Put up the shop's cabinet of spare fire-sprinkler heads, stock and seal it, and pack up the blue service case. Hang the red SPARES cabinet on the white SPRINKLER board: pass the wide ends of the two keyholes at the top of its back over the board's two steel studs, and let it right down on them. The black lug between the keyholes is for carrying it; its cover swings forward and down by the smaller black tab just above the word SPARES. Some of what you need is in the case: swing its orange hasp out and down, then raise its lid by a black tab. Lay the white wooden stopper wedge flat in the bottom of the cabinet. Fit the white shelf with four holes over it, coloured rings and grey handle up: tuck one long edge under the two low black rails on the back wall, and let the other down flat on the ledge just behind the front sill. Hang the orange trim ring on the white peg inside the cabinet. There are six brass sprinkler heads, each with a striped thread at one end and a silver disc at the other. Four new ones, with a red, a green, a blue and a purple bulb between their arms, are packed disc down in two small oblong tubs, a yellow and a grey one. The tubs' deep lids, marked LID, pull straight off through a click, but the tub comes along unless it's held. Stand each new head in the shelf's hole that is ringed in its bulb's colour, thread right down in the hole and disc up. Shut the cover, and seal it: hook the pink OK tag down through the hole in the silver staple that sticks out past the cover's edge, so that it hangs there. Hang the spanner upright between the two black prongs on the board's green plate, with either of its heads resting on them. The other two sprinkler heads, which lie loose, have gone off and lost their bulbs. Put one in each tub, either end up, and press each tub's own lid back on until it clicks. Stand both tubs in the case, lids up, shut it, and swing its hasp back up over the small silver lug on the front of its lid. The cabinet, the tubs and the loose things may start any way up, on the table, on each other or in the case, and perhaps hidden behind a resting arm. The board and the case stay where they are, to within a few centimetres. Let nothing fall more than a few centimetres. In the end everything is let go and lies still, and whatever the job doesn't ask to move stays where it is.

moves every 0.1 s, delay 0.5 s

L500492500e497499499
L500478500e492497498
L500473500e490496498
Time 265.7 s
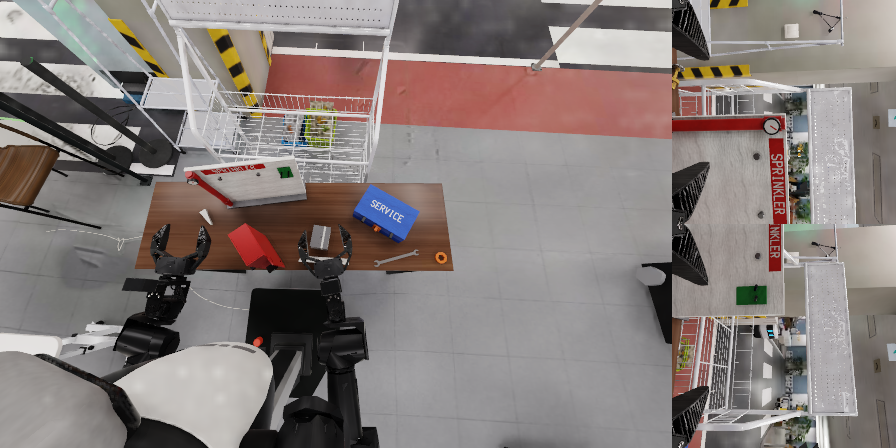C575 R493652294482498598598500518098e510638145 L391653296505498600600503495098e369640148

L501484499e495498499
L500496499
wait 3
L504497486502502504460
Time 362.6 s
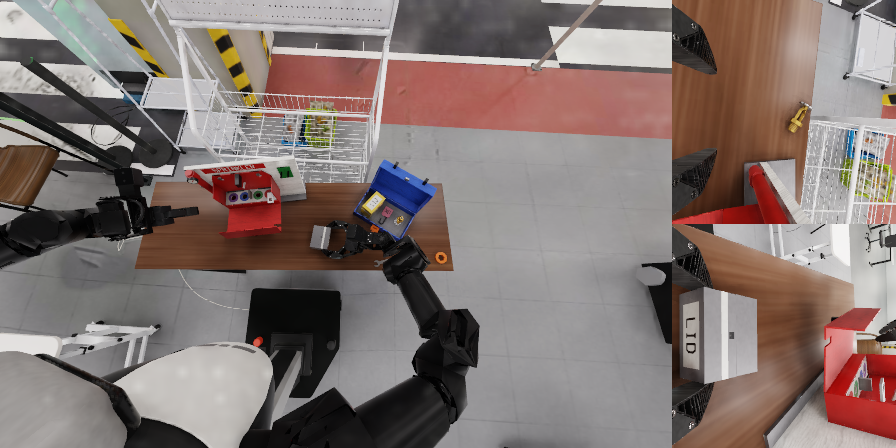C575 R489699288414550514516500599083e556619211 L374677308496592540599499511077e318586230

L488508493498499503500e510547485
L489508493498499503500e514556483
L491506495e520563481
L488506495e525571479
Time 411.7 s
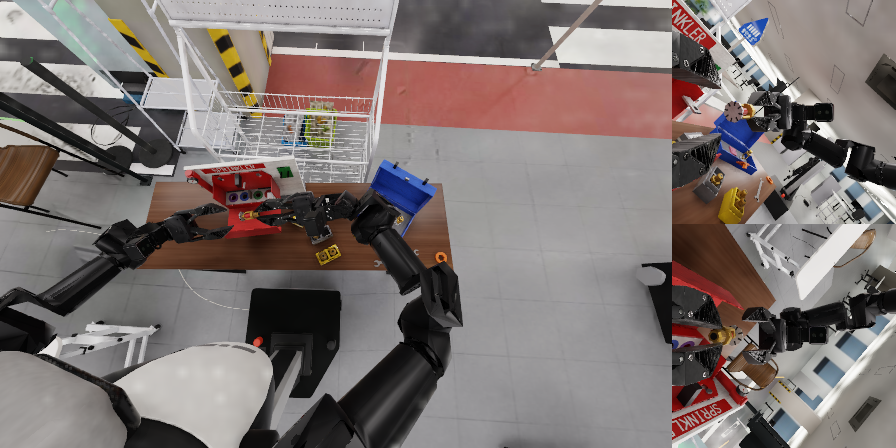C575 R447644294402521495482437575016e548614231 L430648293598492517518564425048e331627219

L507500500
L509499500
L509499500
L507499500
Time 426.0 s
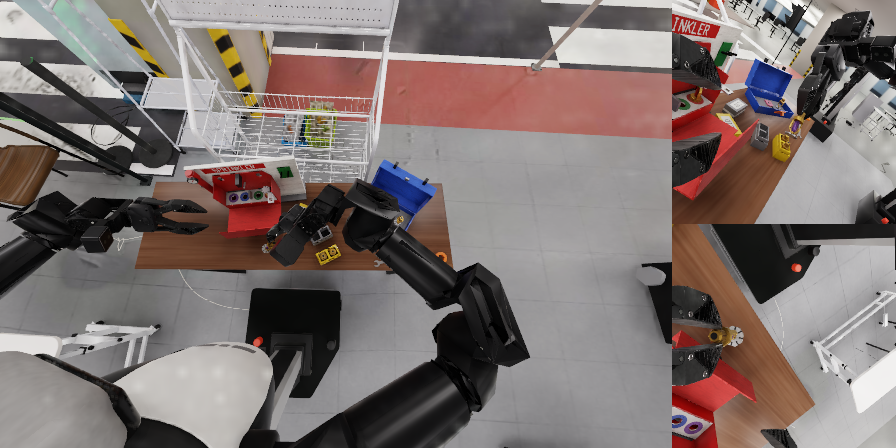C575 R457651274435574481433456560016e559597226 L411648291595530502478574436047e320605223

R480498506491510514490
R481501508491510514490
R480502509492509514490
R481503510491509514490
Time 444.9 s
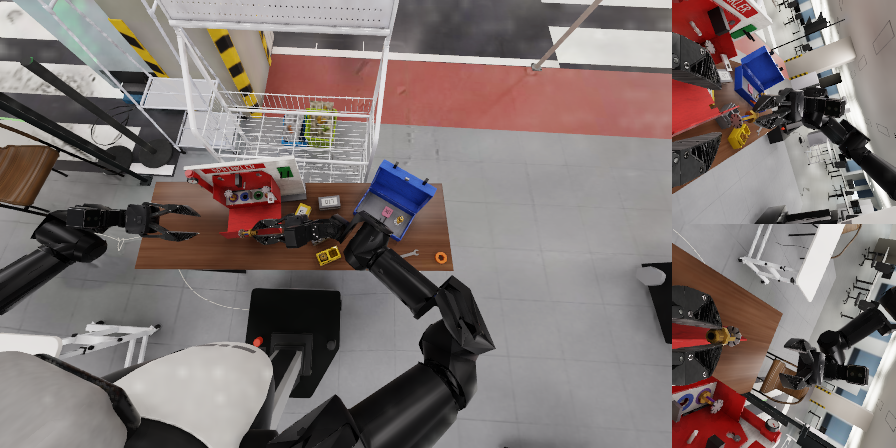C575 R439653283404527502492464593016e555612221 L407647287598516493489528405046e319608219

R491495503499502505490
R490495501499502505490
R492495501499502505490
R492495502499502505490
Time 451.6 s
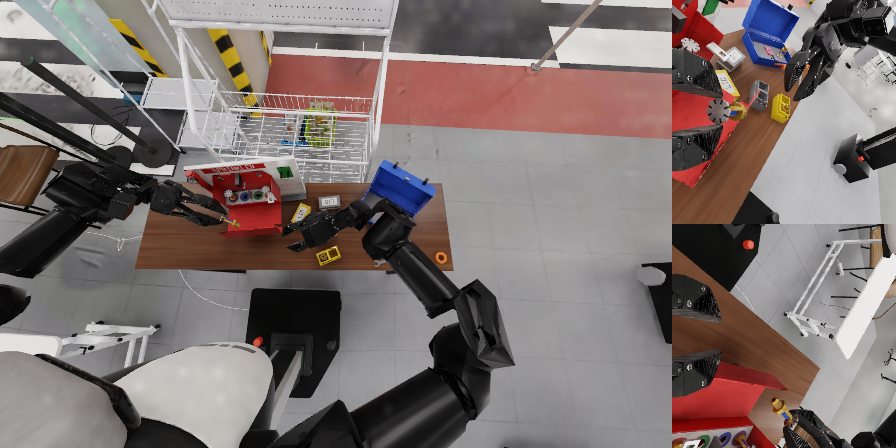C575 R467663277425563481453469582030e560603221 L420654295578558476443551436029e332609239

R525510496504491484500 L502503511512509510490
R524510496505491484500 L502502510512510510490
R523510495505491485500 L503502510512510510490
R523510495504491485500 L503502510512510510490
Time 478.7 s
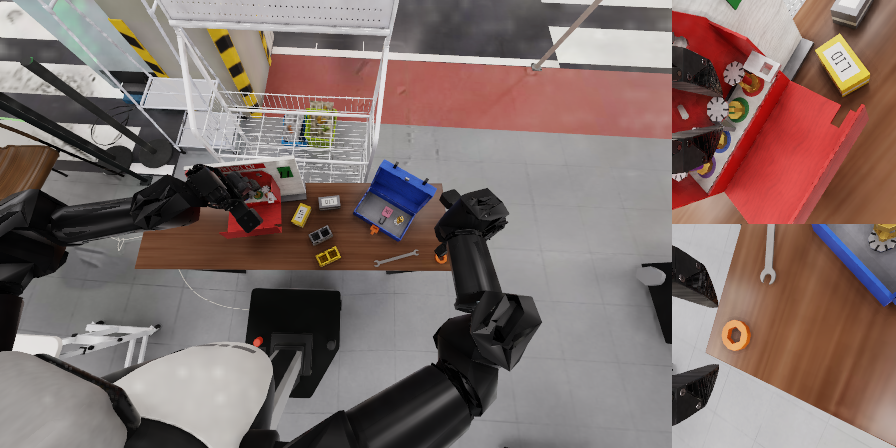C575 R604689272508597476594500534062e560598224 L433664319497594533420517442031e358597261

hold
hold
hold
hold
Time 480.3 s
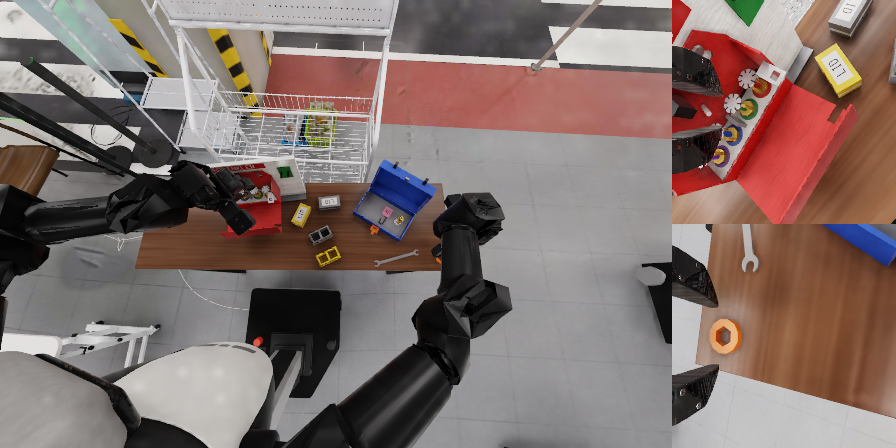C575 R604698270503597475599500513062e551604234 L433657317497594533420518442031e357592261

R501507498e499503500
R501506498e500502499
R500504499500500500460e503501497
R500502499500500500460e506500494
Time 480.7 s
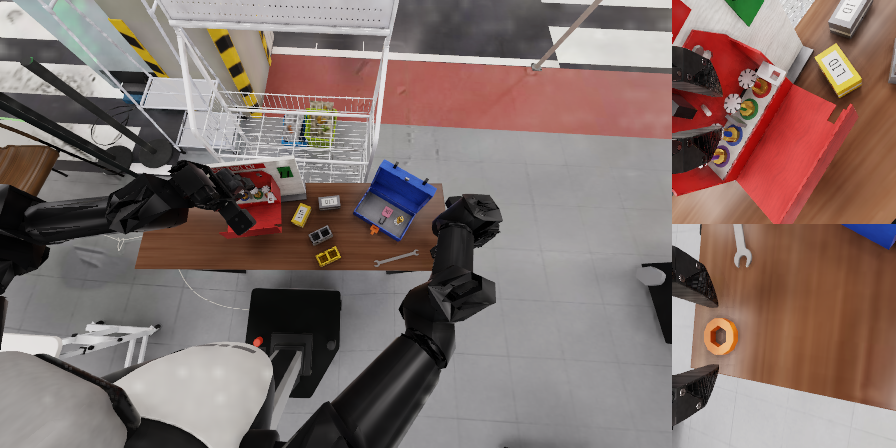C575 R604700270502597475599500510062e546606238 L433657317497594533420518442031e357592261

R500501499500501500460e507499493
R500502499500500500460e508499493
R500502499500500500460e508500493
R500501499500500500460e508500492
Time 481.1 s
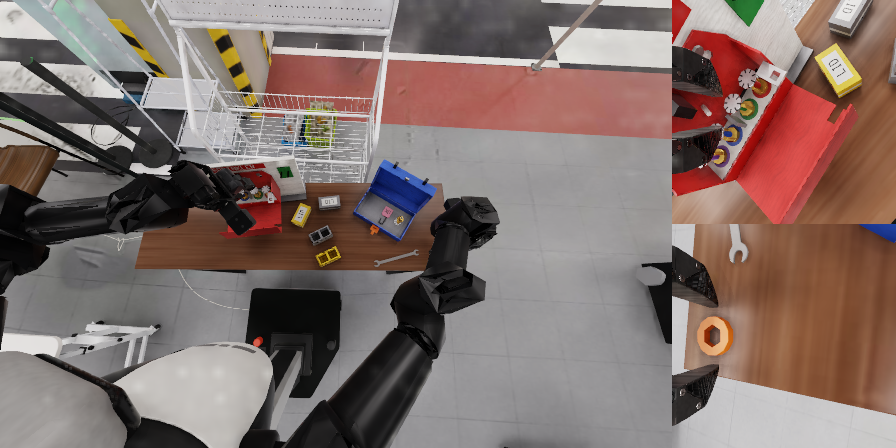C575 R604702269503597475599500511053e543607240 L433657317497594533420518442031e357592261

R500502499e508500492
R500502499e508500492
Re508499493
Re508499493
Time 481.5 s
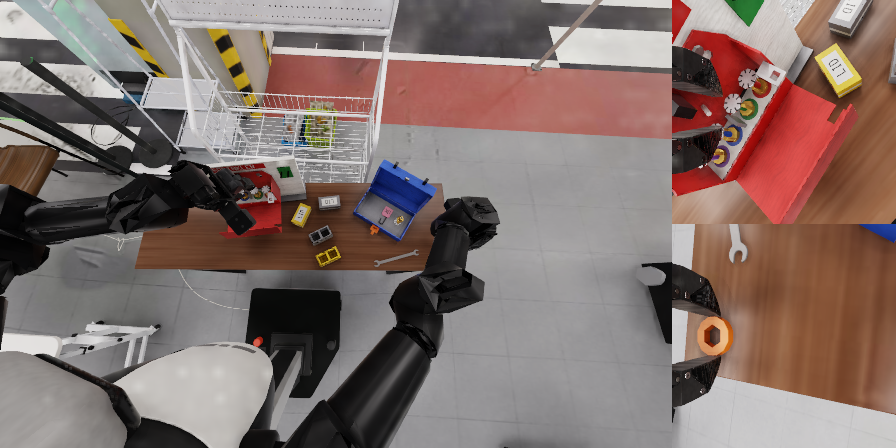C575 R604702270502597475600500510041e543607241 L433657317497594533420518442031e357592261

Re508499493
Re508499493
Re508499493
Re508499493
Re508499493
Re508499493
Re508499493
Re508499493
Re508499493
R501488500 L494477502500498499516
R500482499 L494477502500498499516
R501468499e540483463 L492463507502498498512
R484465502504499500490 L483457504501498497505e482471494
R468467509507499500490 L476445510503496495500e476464491
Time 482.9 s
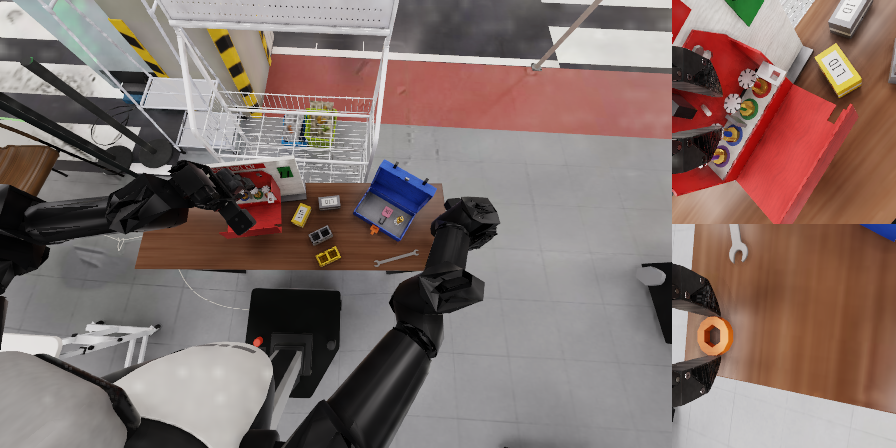C575 R604702270502597475600500510041e545606238 L433657317497594533420518442031e356591261

R463478510508498501490 L471460511503495496500
R464487509508498501490 L471477511503495496500
R467490506507499501490 L470485509502495495500
R478493505505499501490 L481489505501497496500
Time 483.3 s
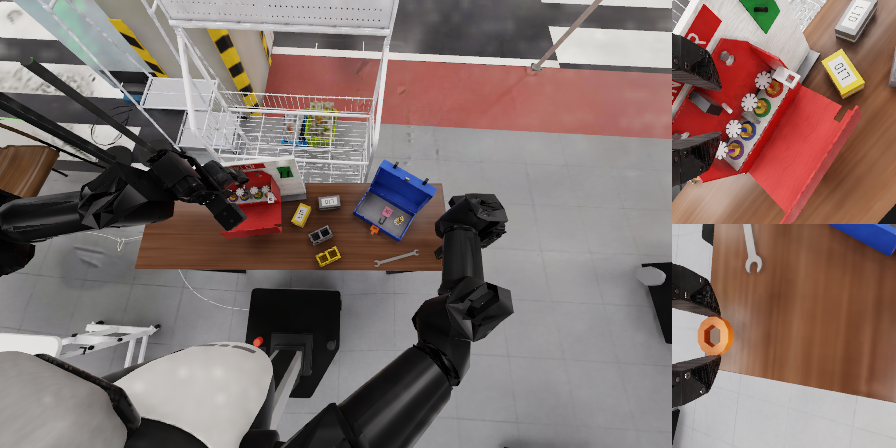C575 R602691269502597477600500508041e555602229 L428643318499595532423520440046e351586260

R480486507506500499490e509472494 L479494507502497496500e484493488
R474484508507500499490 L473497509502496495500e479495484
R470485509508500500490 L463497511502494496500
R480489506506500500490 L478499506501496497500
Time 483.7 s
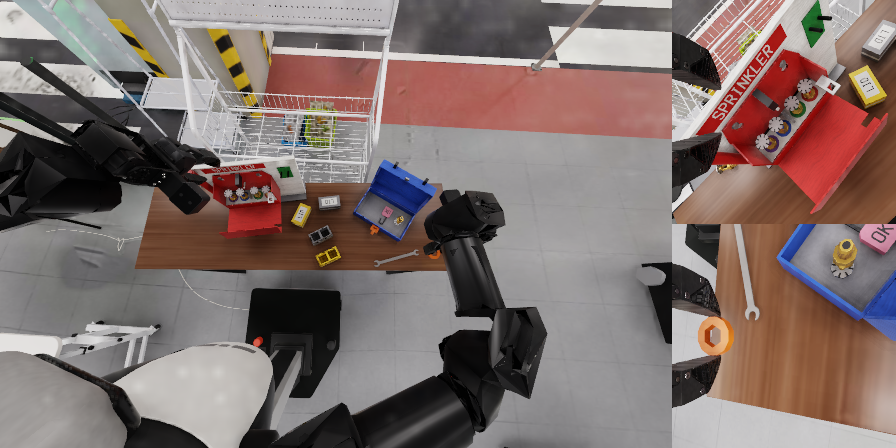C575 R586686272500599486599501510041e563597218 L415632322502593536429527435046e341579255

R481491504505500500490 L478500506501496496500
R474491505506500500490 L472501509501496495500
R470490507507500501490e505491489 L464501511501494495500
R482493504504500500490e504490493 L476501507501495496500
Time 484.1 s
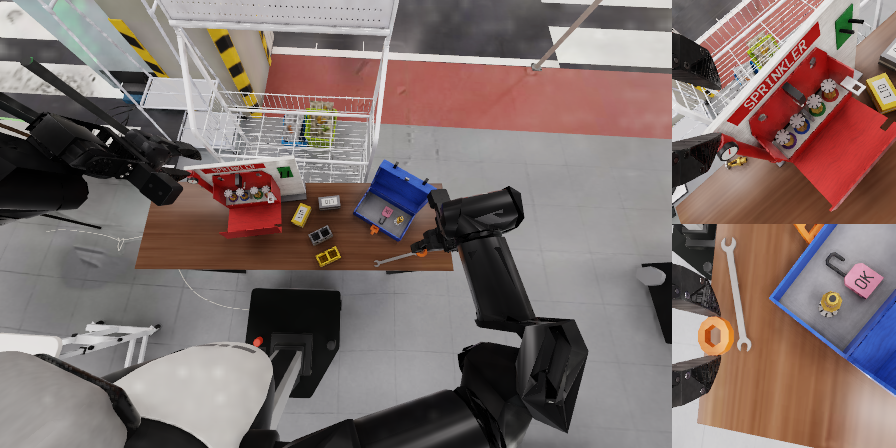C575 R575682275500600496599500511041e566590215 L404629325506592539435533432046e333578248

R483492503504500499490 L476503507501496496500
R473490507507500500490 L471506509501496495500
R469490506507500501490 L463508511501493495500
R481494502504500500490 L477506507501495497500
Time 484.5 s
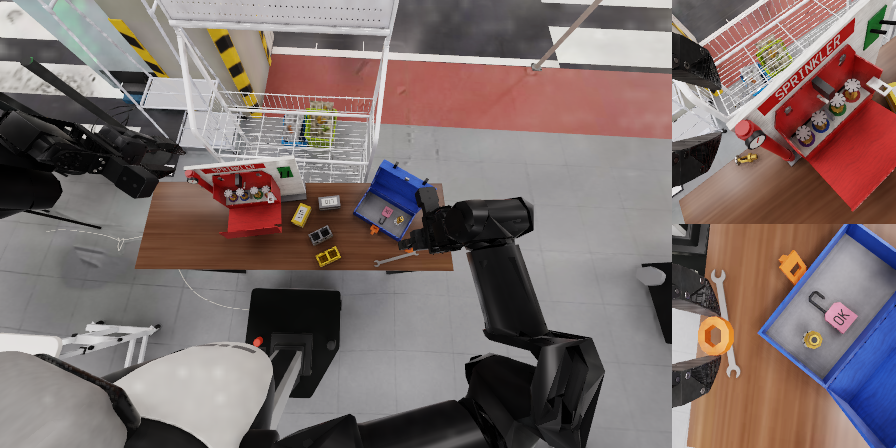C575 R563679278498600504599501511041e567588211 L393629329510591541441538429046e327579242

R481494502504499500490 L482514505501497498500
R473492505506500500490 L481523506501497497500
R467491505507499500490 L474530505500495497500
R479495502504499500490 L484521503499497498500
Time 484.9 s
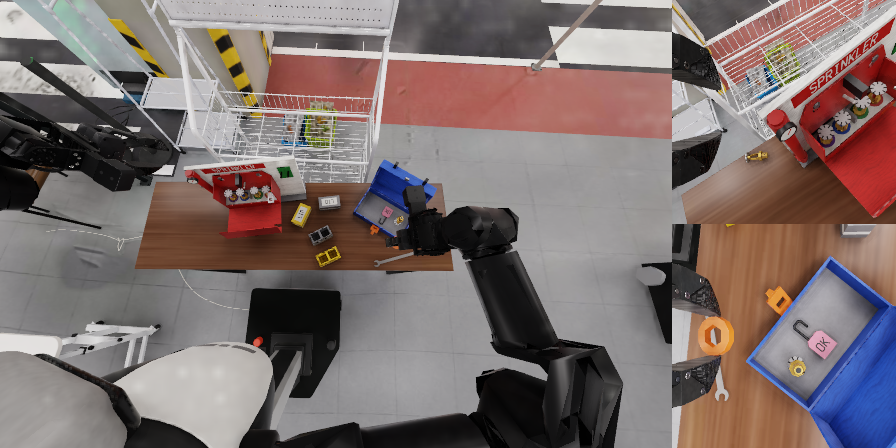C575 R553675280498599513599501510041e569585207 L382631332513589543449544426046e322580236

R479494502504499500490 L490524501
R473492505506500500490 L493531502500499499500
R467491505506499501490 L491540500500498499500
R479494502504499501490 L493527500
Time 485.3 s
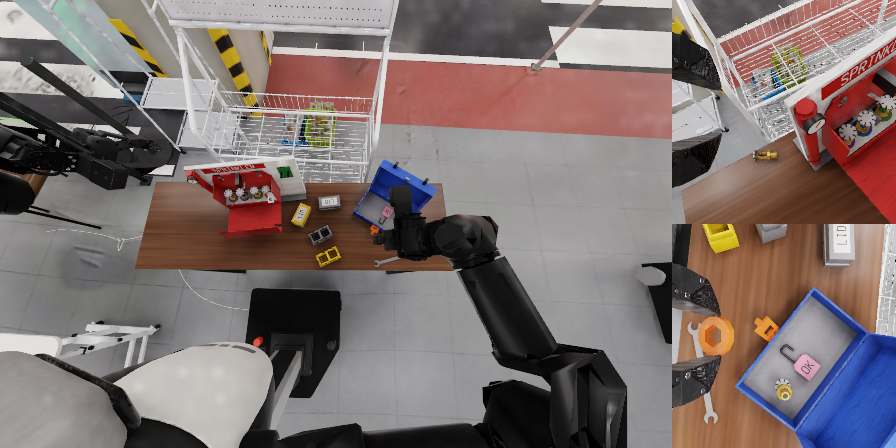C575 R542672283498598521599500510041e569584205 L374638335515587546454547425046e319583232

R478494503505500501490 L494527499
R472492505506500500490 L494532502
R466491504506499500490 L494540499499499499500
R476494503505499501490 L496527499
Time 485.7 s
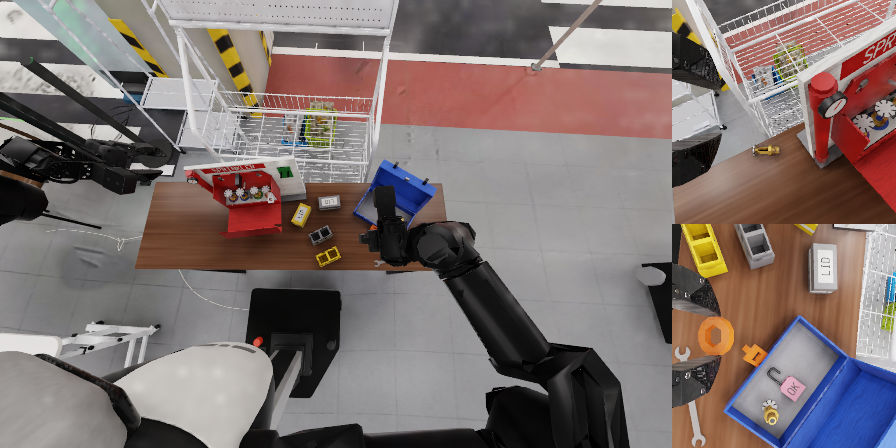C575 R531669285497596528599500510041e570583203 L371649336516587547456549424046e319585230

R476494503505499501490 L495527500
R472492505506500500490 L496532502
R464491505506499501490 L495540499499499500500
R475494503504499501490 L496528499
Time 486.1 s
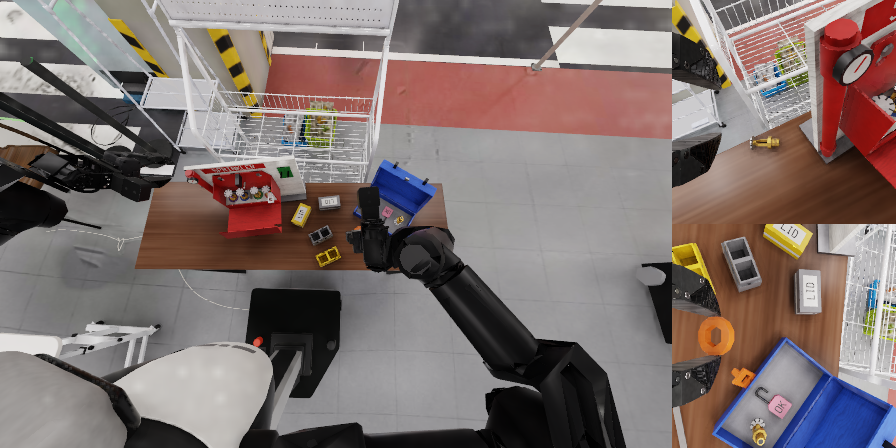C575 R520666287497593536600500510041e570584204 L369661336516586548458550424046e319589230

R476494503505499501490 L496528499
R471493506507499500490 L495532502500499499500
R464493505507498501490 L494540499
R475495503505499501490 L495528499
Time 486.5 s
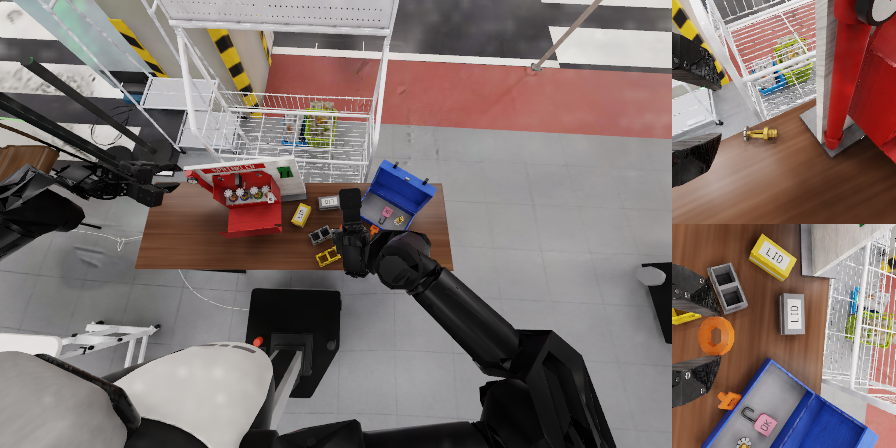C575 R509663289496590543600500510041e569587206 L367673337516586548459550424046e320592231

R475495502506499501490 L498512499
R469494505509500501490 L499502500
R462494503509499502490
R475497500505499501490
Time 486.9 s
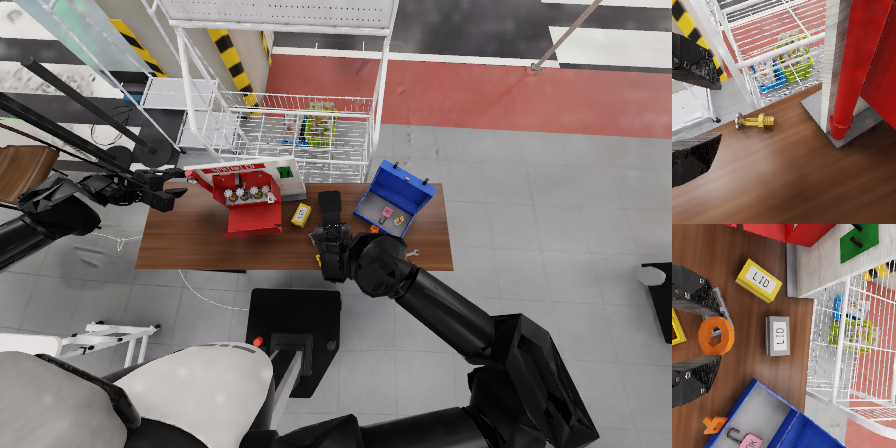C575 R500660291495587550599500510041e567590210 L366683337517586548460551424046e321595232

R475498501506499501490
R470496505510500501490
R461497501510498502490
R474499500506499501490
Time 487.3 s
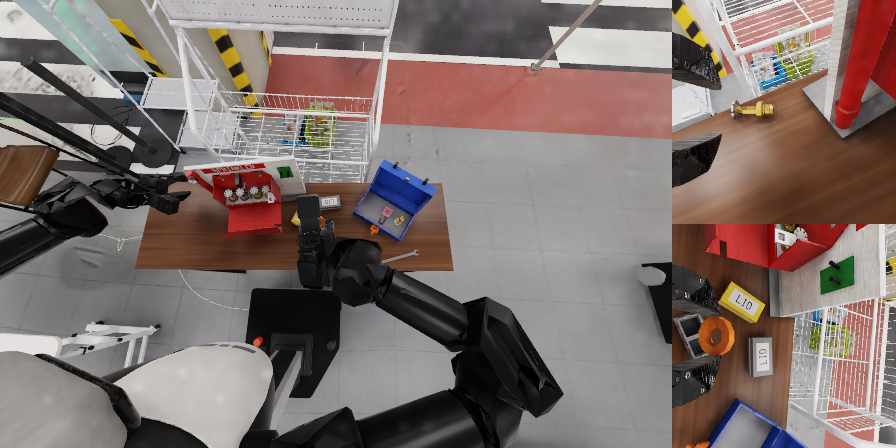C575 R486657294494579561599500510041e564597215 L365688337517587547460550423046e322597233

R475500500507499501490e485524506
R470497504511500501490
R463500500511499502490
R477502499506499501490
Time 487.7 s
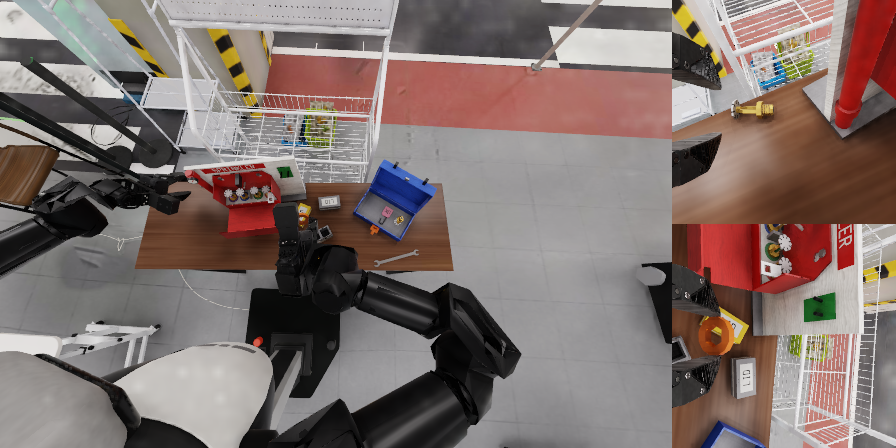C575 R474656296493571570599500511041e559606220 L365688337517587547460550423046e322597233

R478503499506500501490
R471498505512500501490
R464502500511499502490
R466503501511500502490
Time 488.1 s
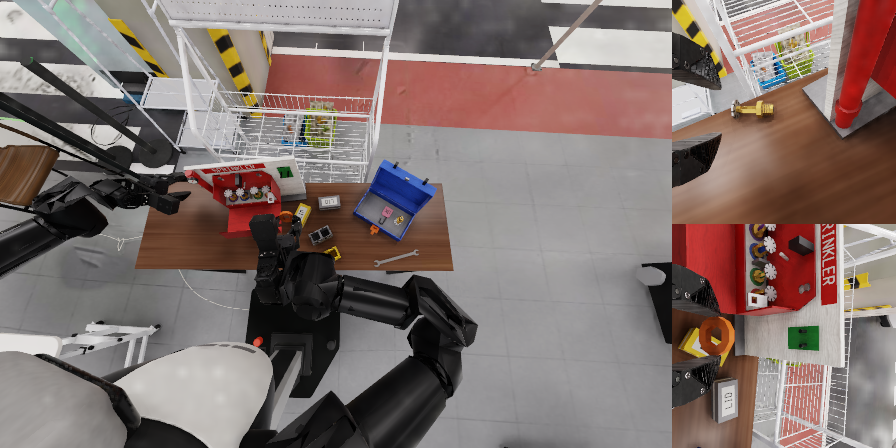C575 R462654297491559580599500511041e551617223 L365688337516587547460550423046e322597233

R465502502511500501490e468531493
R466503502510499501490e468529490
R470505511509500502490
R473507519509500501490
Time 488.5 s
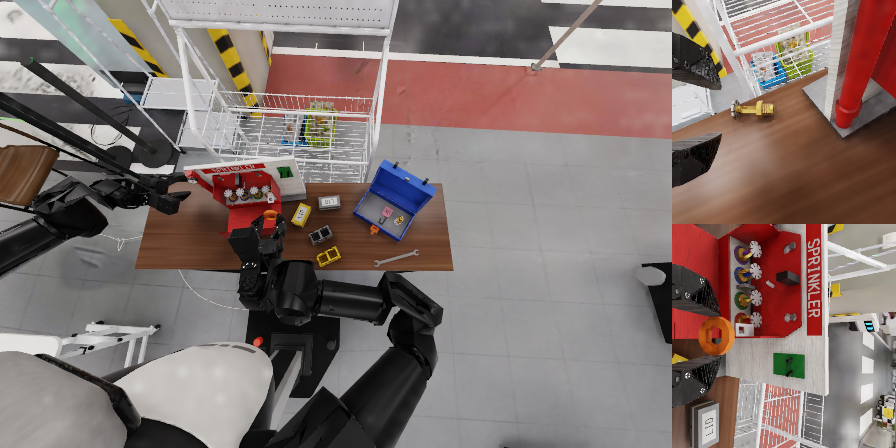C575 R451654298490547587599500511041e541627225 L365688337516587547460550423046e322597233

R475507520508500500490
R485505513505500500490e482511495
R493503515e489508494
R499506518
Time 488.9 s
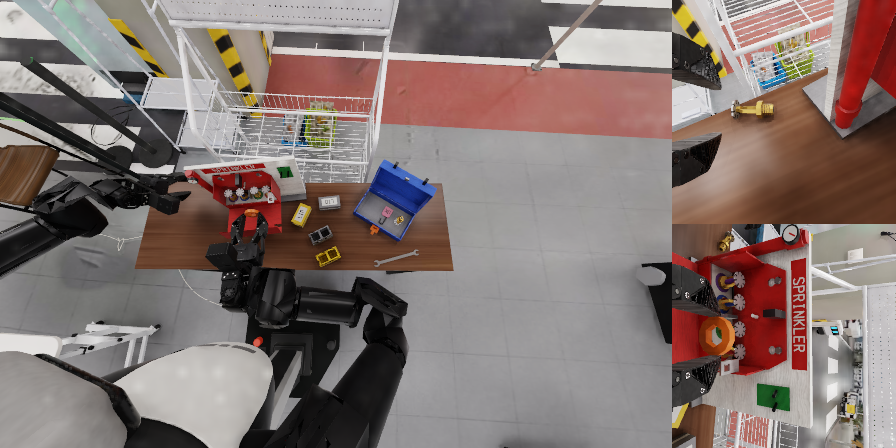C575 R437654301489532594599500511041e529637223 L365688337517587547460550423046e322597233

R500503518
R500501515
R500500513
R500500511
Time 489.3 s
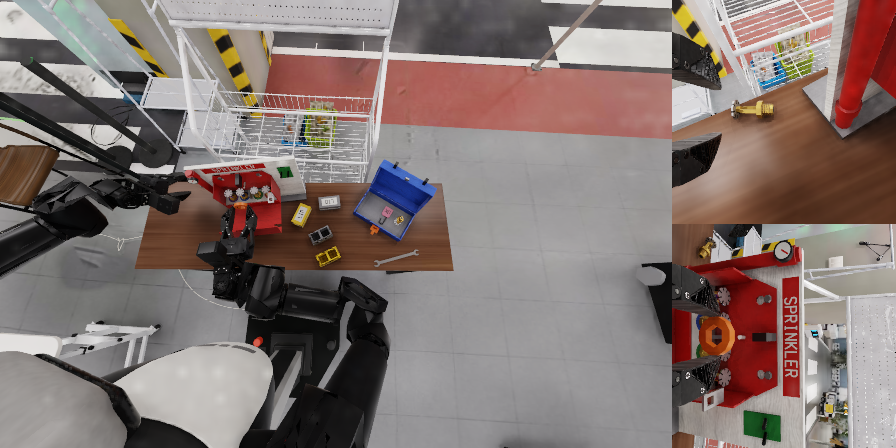C575 R430657307488525596599500512041e521641224 L365688337517587547460550423046e322597233

R500499510
R500499510e495503498
R500499510e495503498
R500502508
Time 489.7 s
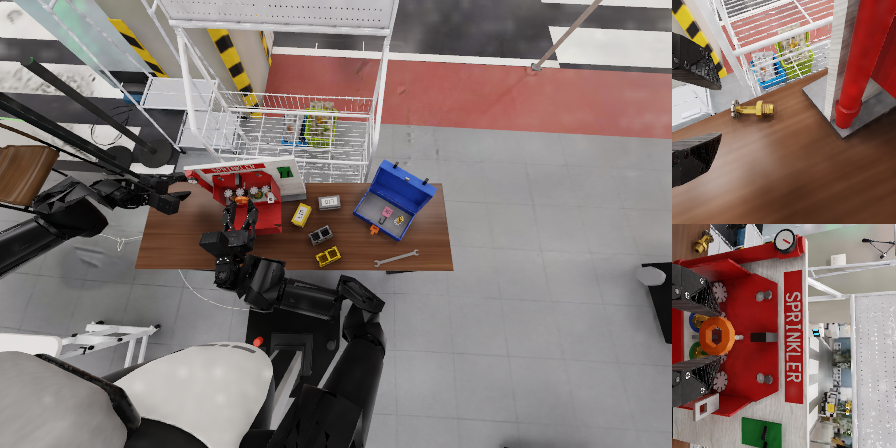C575 R430658313489525596599500512041e519641224 L365688337517587547460550423046e322597233

R500500506
R501498503
R501497502
R501498502
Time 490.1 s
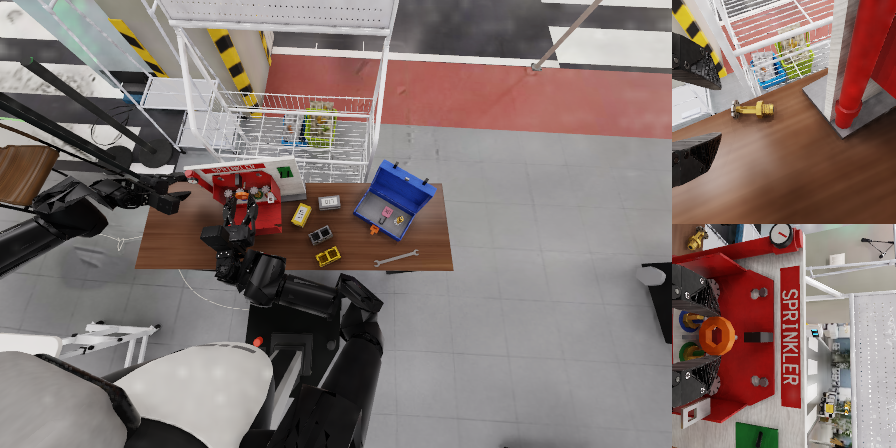C575 R429659316489525596599500512041e517641224 L365688337517587547460550423046e322597233

R501498502
R501498502
R501498502
hold
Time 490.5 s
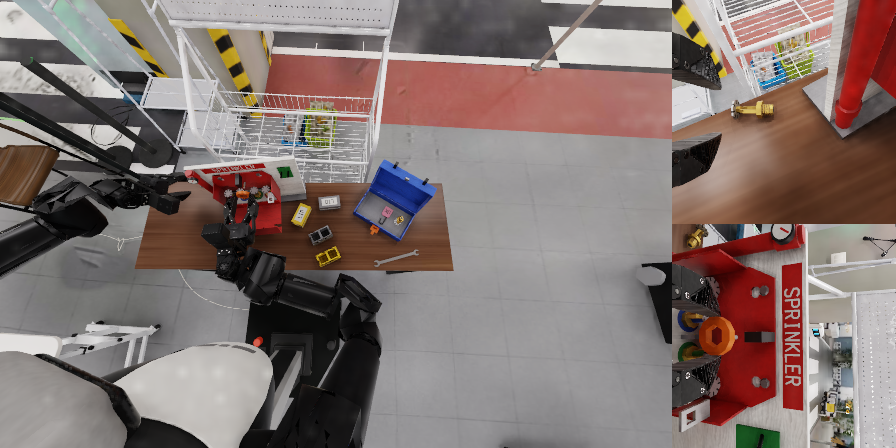C575 R429659317489525596599500512041e517642224 L365688337517587547460550423046e322597233

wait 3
R499501509
R499503519
R499502521
R498502518
R497502513
R498502509
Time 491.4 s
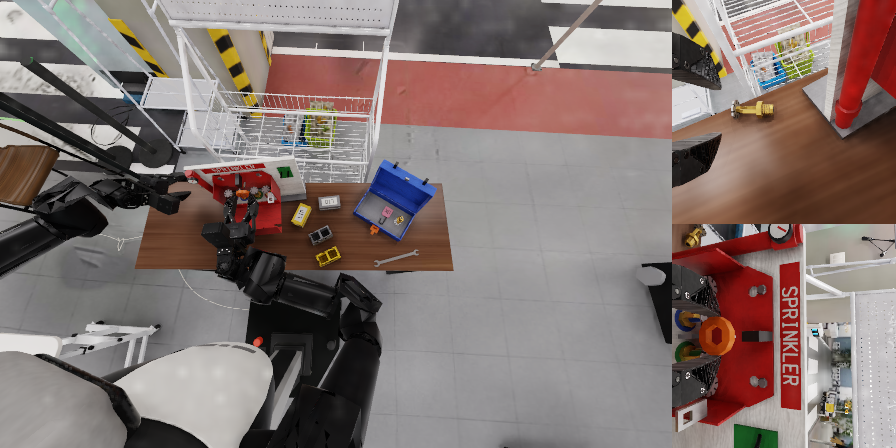C575 R429659319488524596599500512041e516641225 L365688337517587547460550423046e322597233

R499504505
R499506502
R499505500
R498503498
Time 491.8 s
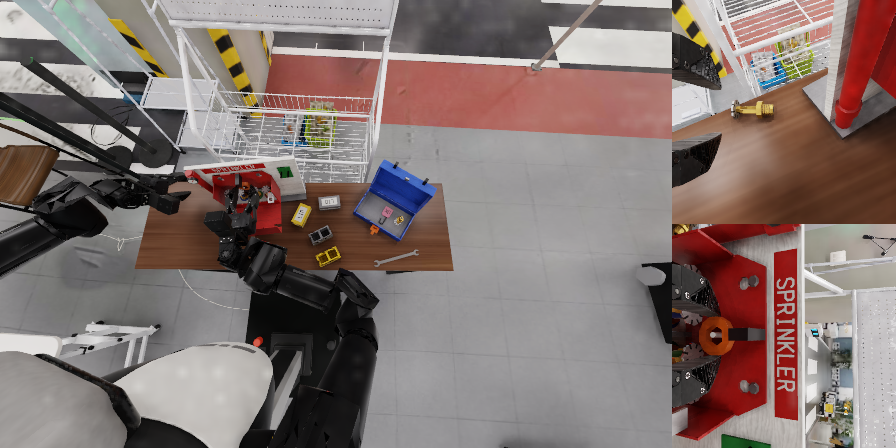C575 R429660326489524596599499512041e514641227 L365688337517587547460550423046e322597233

R497502498500499500514
R497501498500499500510
R499502498500500500508
R499502498
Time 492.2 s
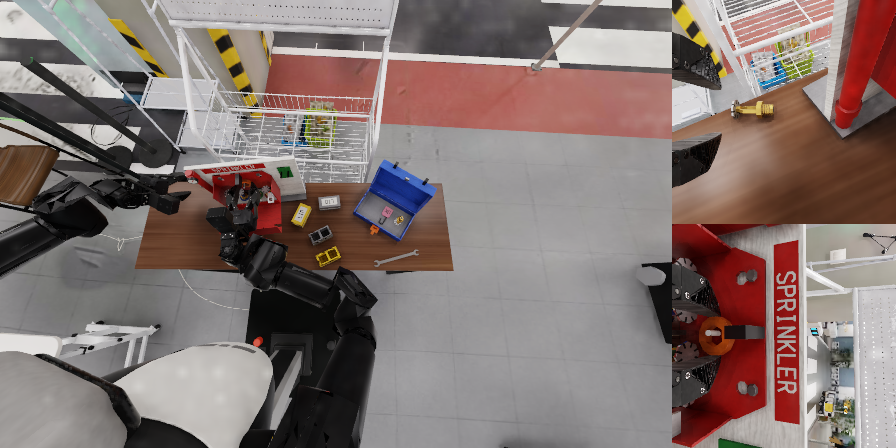C575 R429661328489524596599500511041e513641228 L365688337517587547460550423046e322597233

R499502499
hold
hold
R501497489
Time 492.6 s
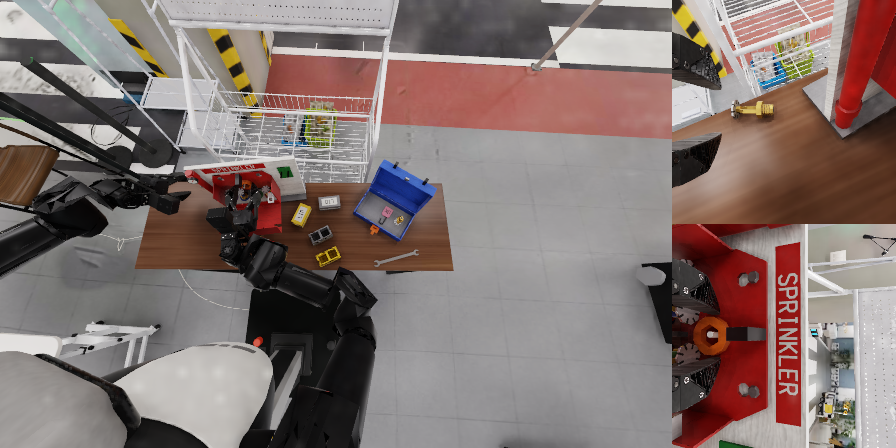C575 R428661328488524596599500512049e513641228 L365688337517587547460550423046e322597233

R502495480
R502496479
R502498489
R502499491
R502498490
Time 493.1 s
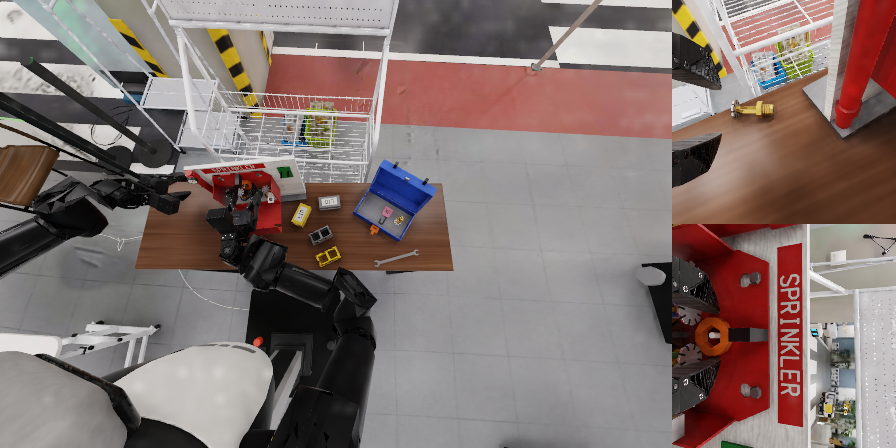C575 R428661326489524597599500511049e514641227 L365688337517587547460550423046e322597233

R501499490
R502499492
R502499493
R502499493
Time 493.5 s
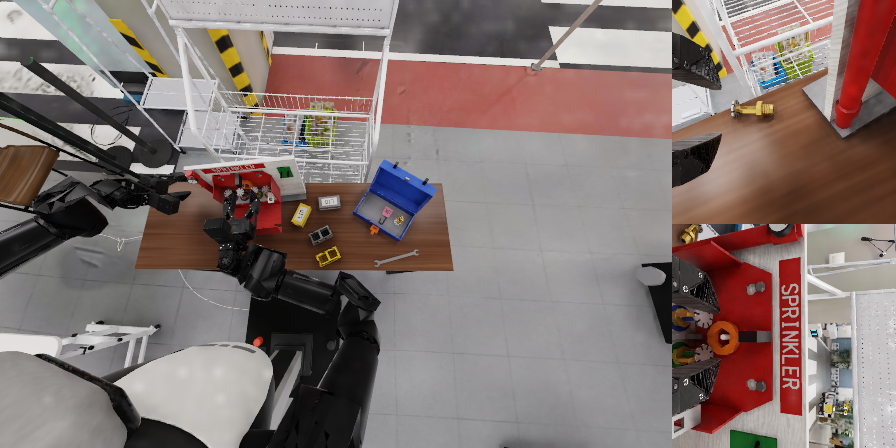C575 R429660320489524597599500512049e516642225 L365688337517587547460550423046e322597233

R502499493
R502500493
R501500496
hold
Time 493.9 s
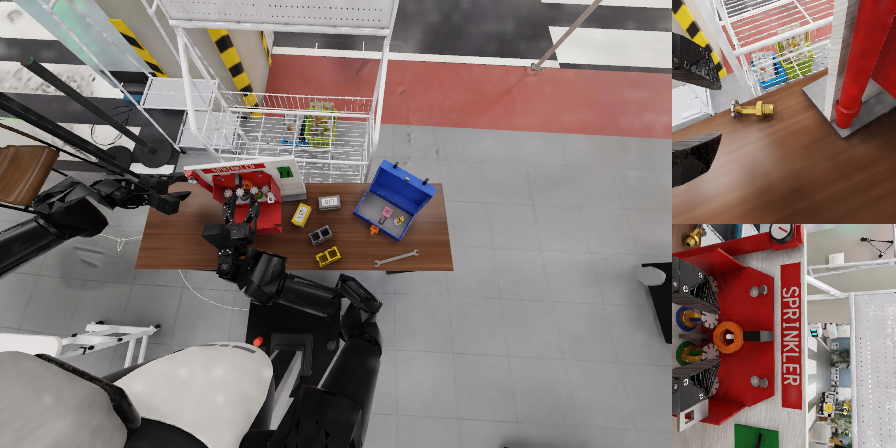C575 R429659316489524596599500512049e517642224 L365688337517587547460550423046e322597233

hold
hold
hold
hold
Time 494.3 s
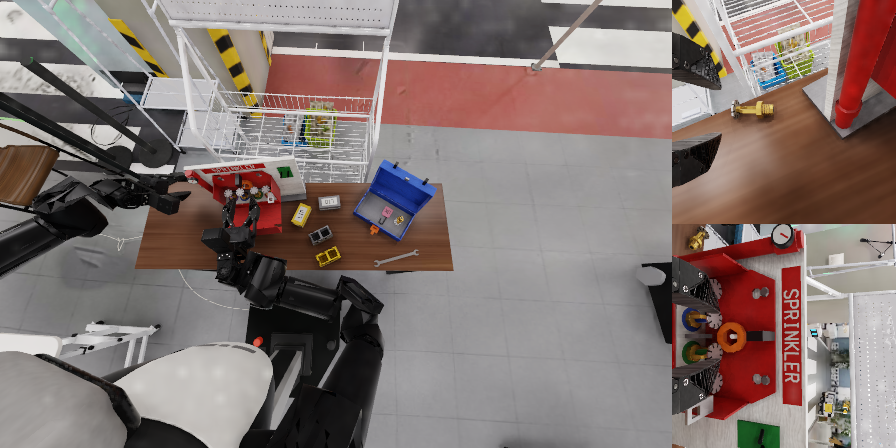C575 R429658314488524596599500512049e518642223 L365688337517587547460550423046e322597233

hold
R502496486500500500480
R504493471500500500480
R502493467500499501485
R509491470501499501494
R517489472e519501478
R518490475e519501476
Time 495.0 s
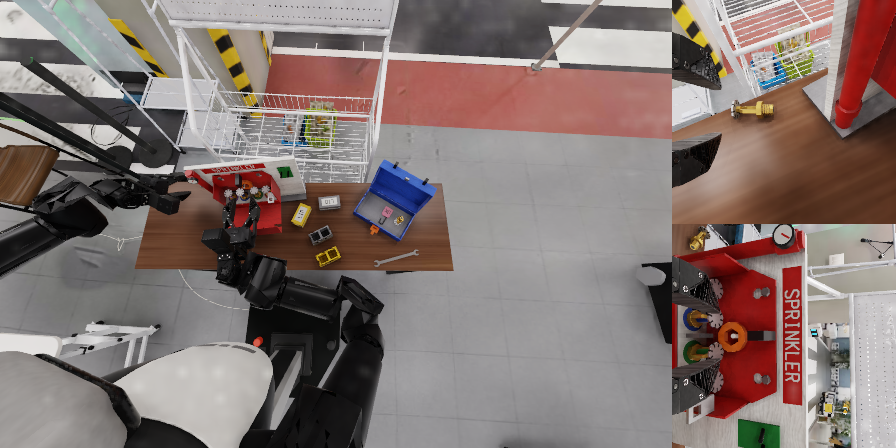C575 R431658312489524597599499511045e519642222 L365688337517587547460550423046e322597233

R522491479501500501500
R527489482503500501500
R527491483503500500500
R516508482503500501500
